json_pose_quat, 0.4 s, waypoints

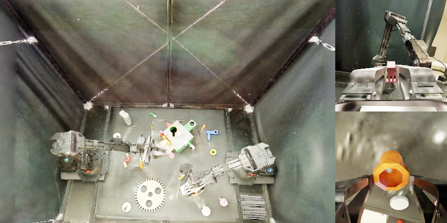R -143 -157 59, -16 -8 -98, 44 -90 0, 49. L 23 4 276, -12 -98 18, -97 16 20, 11. Camera -223 0 1250, 44 0 -90, 2 -100 1
{"right": {"position": [-0.143, -0.157, 0.059], "rotation": [0.022, 0.971, 0.223, -0.087], "gripper": 0.049}, "left": {"position": [0.023, 0.004, 0.276], "rotation": [0.627, 0.470, -0.433, 0.446], "gripper": 0.011}}

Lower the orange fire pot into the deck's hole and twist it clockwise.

{"right": {"position": [-0.107, -0.143, 0.131], "rotation": [-0.107, 0.984, 0.042, -0.134], "gripper": 0.007}, "left": {"rotation": [0.627, 0.469, -0.434, 0.446], "gripper": 0.000}}
